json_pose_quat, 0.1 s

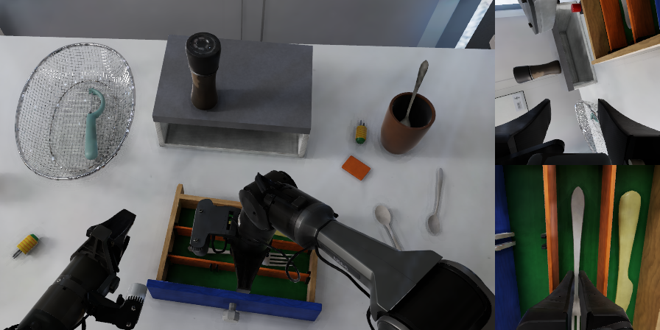R 293 0 38, 1 13 -99, 99 -11 -1, 6. L 284 180 143, 88 -35 -33, -23 28 -93, 54. Camera 5 7 861, 49 -1 -87, 2 -100 3
{"right": {"position": [0.293, 0.000, 0.038], "rotation": [0.048, -0.743, -0.666, -0.047], "gripper": 0.006}, "left": {"position": [0.284, 0.180, 0.143], "rotation": [0.365, -0.395, 0.713, -0.451], "gripper": 0.054}}

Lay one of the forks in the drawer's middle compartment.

{"right": {"position": [0.295, -0.001, 0.030], "rotation": [0.044, -0.742, -0.667, -0.051], "gripper": 0.000}, "left": {"rotation": [0.366, -0.394, 0.713, -0.450]}}
